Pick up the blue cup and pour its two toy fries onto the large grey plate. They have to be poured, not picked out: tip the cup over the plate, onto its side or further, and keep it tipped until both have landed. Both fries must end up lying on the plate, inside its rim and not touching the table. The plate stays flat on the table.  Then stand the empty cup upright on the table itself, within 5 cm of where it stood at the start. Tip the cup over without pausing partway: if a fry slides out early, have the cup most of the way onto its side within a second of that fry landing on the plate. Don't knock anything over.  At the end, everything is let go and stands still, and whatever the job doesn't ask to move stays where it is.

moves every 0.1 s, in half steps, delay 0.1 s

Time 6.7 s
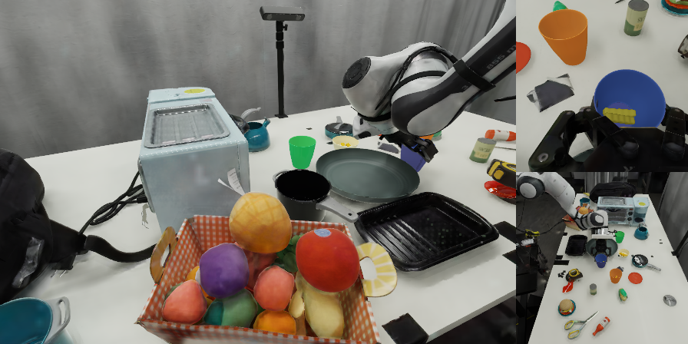C531 R609584408568568526537498407074e618463317

R497512501501500507460
R498512499500500506460
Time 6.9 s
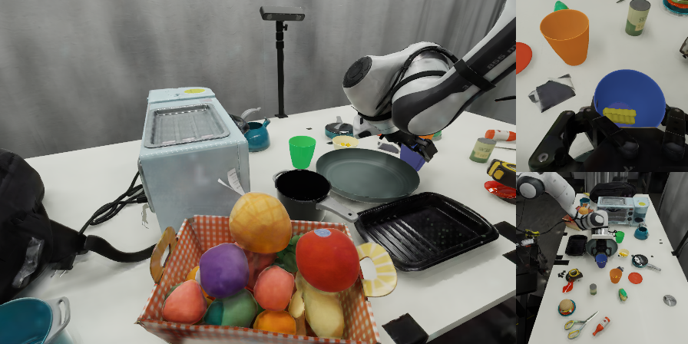C531 R609584409568569526537499407074e618463317

R497512497
R498512495
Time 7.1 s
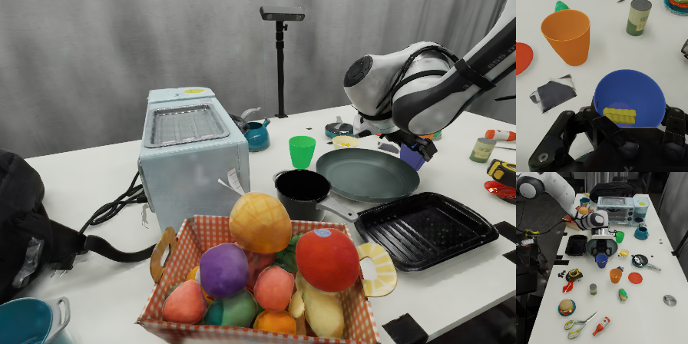C531 R609584409568569526537499407074e618462317

R496512494
R496512494
R496492494
R496472494
R497438492
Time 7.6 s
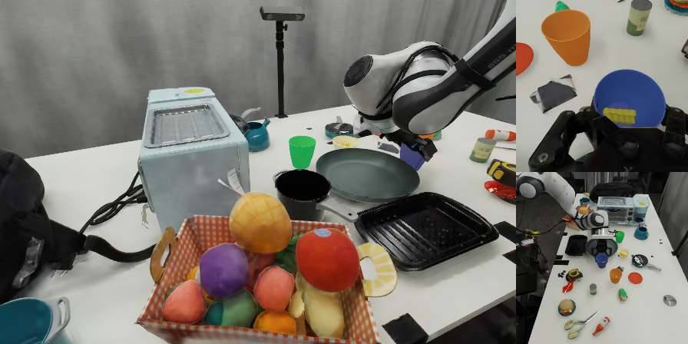C531 R608584409567569527537499407074e618462317

R499404491
R502412486
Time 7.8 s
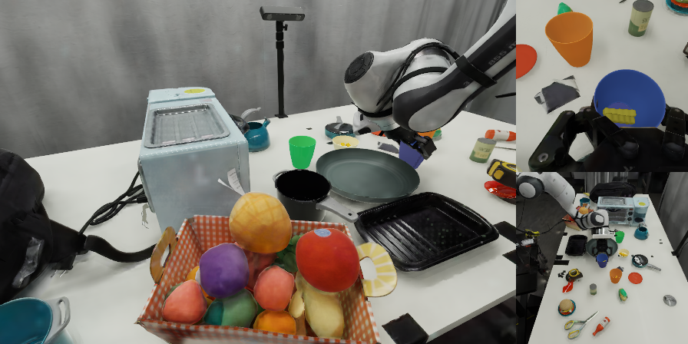C531 R608580411566570528537501407074e619460317

R505432476
R510460470494502500490
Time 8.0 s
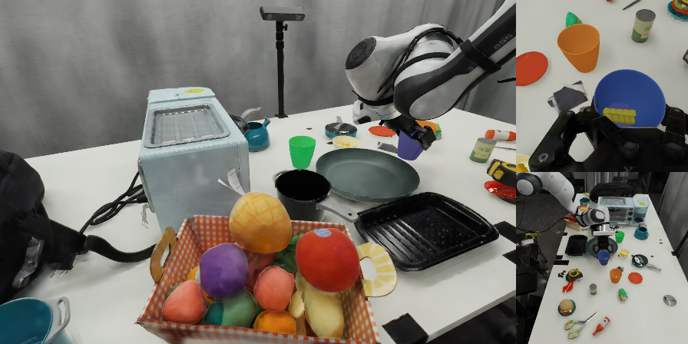C531 R607574413565570529538503408074e620457316

R512480466493504497490
R511488468493504497490
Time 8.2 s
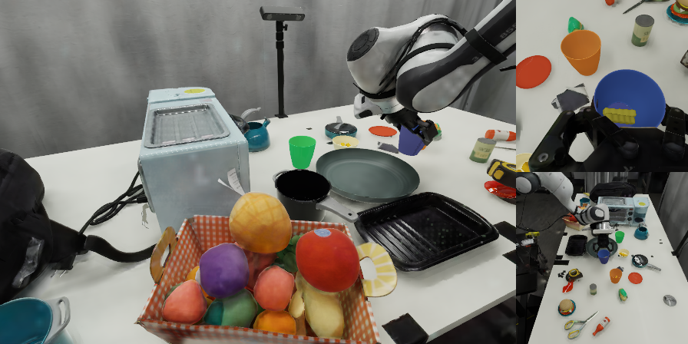C531 R607573412565570528538502408074e620455315

R509488473494504498490
R505488483
